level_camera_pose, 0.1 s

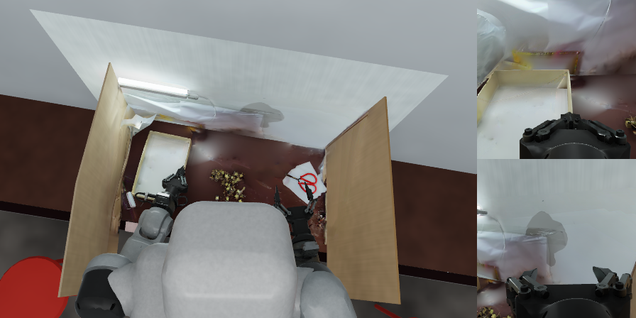R 181 1144 282, -12 24 96, 99 -1 13, 89. L -182 1338 397, 18 53 83, 98 0 -22, 2. Camera 1394, 1 95 31, 100 -2 0
R545786321488524596599499513089 L455834349518553583598500478002

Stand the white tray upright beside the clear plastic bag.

L455836350518553583598500478000
